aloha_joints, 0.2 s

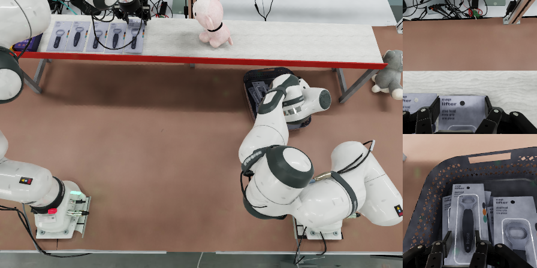R joints -69 -66 104 -153 133 122 -71, 459 -357 49, 49 32 -81, 26 -94 -21, 40. L joints -10 23 -21 -89 18 121 -34, 663 226 307, 25 0 -97, -2 -100 0, 68. Camera -165 -25 1075, 40 -2 -92, 0 -100 2
[-0.172, 0.393, -0.368, -1.545, 0.313, 2.116, -0.594, 0.77, -1.199, -1.156, 1.822, -2.671, 2.315, 2.128, -1.246, 0.45]

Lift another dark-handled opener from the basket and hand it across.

[-0.167, 0.373, -0.365, -1.586, 0.314, 2.151, -0.613, 0.32, -1.207, -1.171, 1.834, -2.660, 2.317, 2.145, -1.249, 0.45]
